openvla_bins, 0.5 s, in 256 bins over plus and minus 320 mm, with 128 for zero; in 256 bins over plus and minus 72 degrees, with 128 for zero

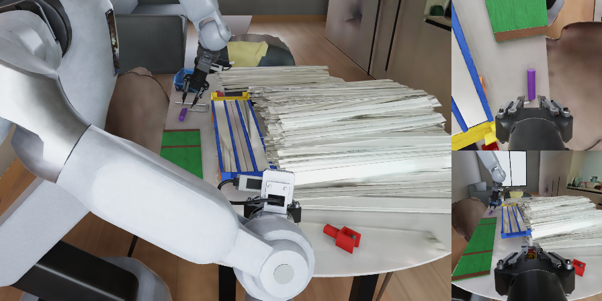R 90 88 752, 14 -12 98, 99 7 -13, 15. L -140 -169 1465, -37 68 63, -92 -37 -14, 31. Camera 604, 1 -88 -48

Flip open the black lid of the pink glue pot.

130 117 136 133 129 128 45 128 128 128 128 128 128 87
